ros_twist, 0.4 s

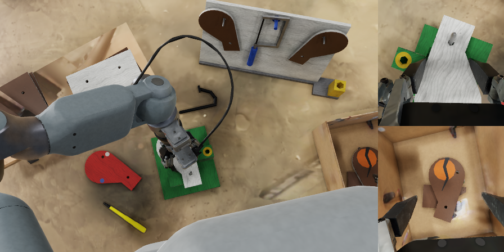R 112 -509 134, 34 -5 -94, -17 -99 -1, 95. L 256 22 124, -38 -16 -91, -38 92 0, 64. Camera 112 45 1191, 22 -5 -97, -21 -98 0

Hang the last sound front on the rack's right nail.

right_twist: {linear: {x: 0.113, y: 0.197, z: 0.123}, angular: {x: 0.55, y: -0.22, z: 0.50}}
right_gripper: {position: 0.101}
left_twist: {linear: {x: 0.000, y: 0.000, z: 0.000}, angular: {x: 0.00, y: 0.00, z: -0.01}}
left_gripper: {position: 0.024}
